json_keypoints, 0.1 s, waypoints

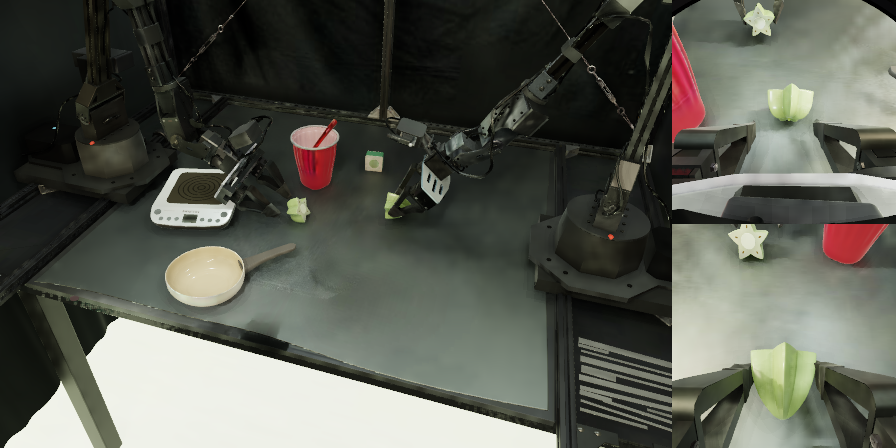R 36 -123 41, -1 70 -72, 100 3 1, 44. L -7 93 25, 2 -87 -49, -100 -1 -2, 54. Camera -789 -276 617, 76 25 -60, 31 -95 0
{"right": {"points": [37.7, -206.2, 126.9, 3.9, -123.6, 40.4, 68.3, -121.4, 41.3]}, "left": {"points": [-9.4, 197.8, 83.9, -44.0, 93.0, 24.0, 29.6, 93.9, 25.2]}}

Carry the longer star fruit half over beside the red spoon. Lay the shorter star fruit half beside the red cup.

{"right": {"points": [37.0, -206.7, 126.4, 6.6, -123.9, 40.2, 63.9, -121.9, 41.0]}, "left": {"points": [-9.8, 193.4, 77.5, -45.8, 87.4, 20.4, 28.5, 88.1, 20.5]}}
